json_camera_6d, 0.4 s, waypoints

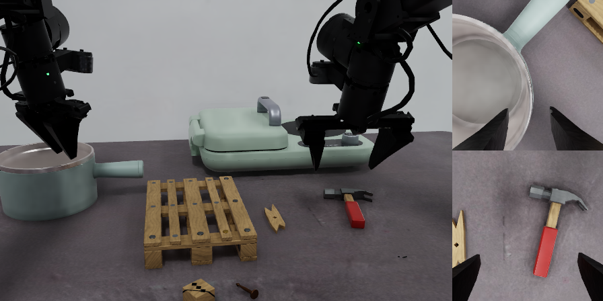R 182 20 670, -5 79 61, 99 -3 12, 87. L -252 -2 676, 13 88 46, 79 19 -59, 35. Camera 315, 0 -95 -30
{"right": {"position": [0.182, 0.020, 0.670], "rotation": [-0.115, -0.610, 0.784, 0.992, -0.029, 0.123], "gripper": 0.087}, "left": {"position": [-0.252, -0.002, 0.676], "rotation": [0.602, -0.438, 0.667, 0.788, 0.191, -0.586], "gripper": 0.035}}

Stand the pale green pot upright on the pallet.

{"right": {"position": [0.182, 0.020, 0.670], "rotation": [-0.114, -0.611, 0.784, 0.992, -0.027, 0.124], "gripper": 0.088}, "left": {"position": [-0.247, 0.035, 0.695], "rotation": [0.611, -0.432, 0.664, 0.781, 0.189, -0.595], "gripper": 0.036}}
